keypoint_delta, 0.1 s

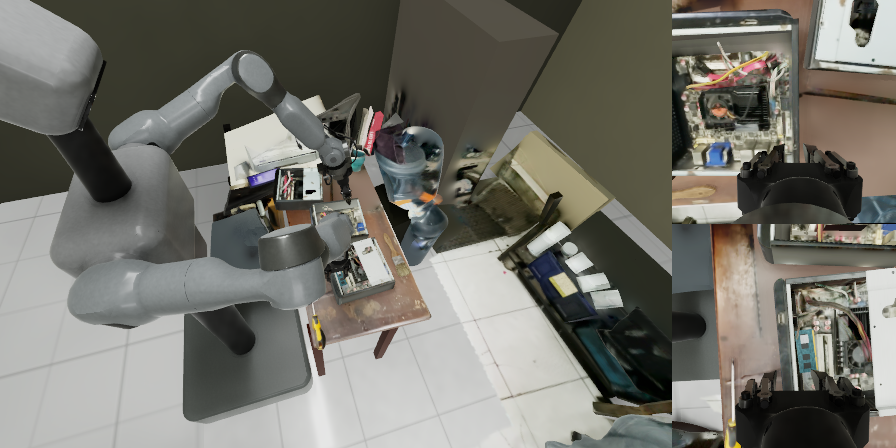R 6 966 467, 1 100 1, 97 -1 24, 50. L 56 970 829, 21 98 3, -17 0 99, 28. Camera 1024, 0 81 59, 100 0 0

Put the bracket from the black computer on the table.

R496475498461499488537501507 L496477499495501507499501495
